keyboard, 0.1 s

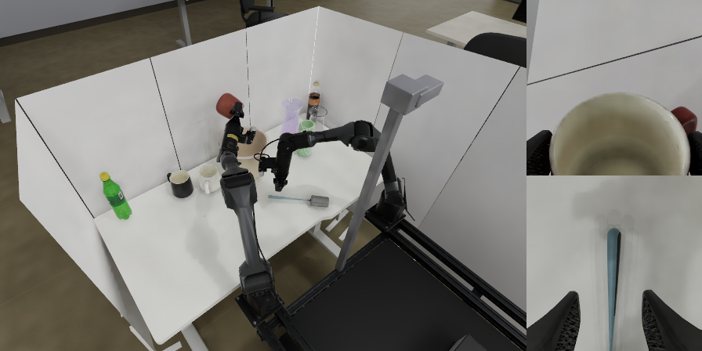R 61 940 846, -9 100 -1, 5 2 100, 39. L -106 727 1043, 11 -20 97, -27 94 22, 84. Camera 1049, 0 72 69, 100 0 0

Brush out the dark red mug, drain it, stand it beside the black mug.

L> a5 r2 s7 q1 l4 x40
